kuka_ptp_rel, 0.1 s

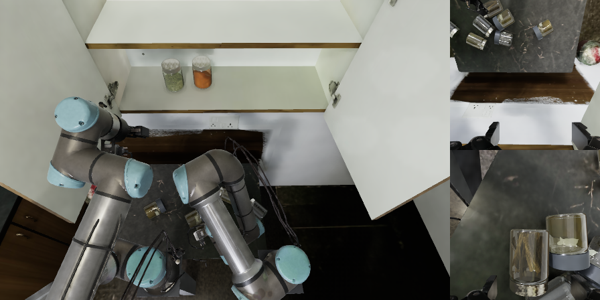R joints 122 -25 145 -227 -92 96, 236 59 143, 26 13 -96, 86 42 29, 88. L joints 73 -126 111 -103 -83 -16, 377 299 782, 47 -1 -88, 0 100 -1, 87. Camera -111 -2 1432, 55 -2 -84, -2 -100 1

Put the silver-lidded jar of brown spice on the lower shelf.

R: PTP_REL {A1 -0.33, A2 4.93, A3 -0.97, A4 -6.66, A5 -0.23, A6 -0.15}
